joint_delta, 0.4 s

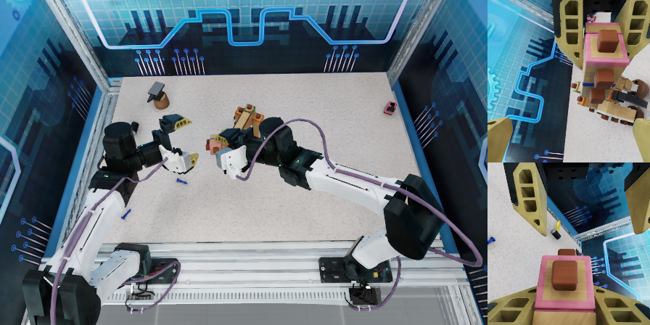R joints 46 86 57 11 -19 -69, 277 72 249, 36 89 -28, 53 5 85, 31. L joints -8 56 40 -4 48 76, 284 146 269, 53 -81 -23, -51 -9 -85, 92. Camera -165 -2 933, 49 1 -87, -1 -100 -2

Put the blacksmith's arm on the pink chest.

R482493504479470502486 L535561563383472388501
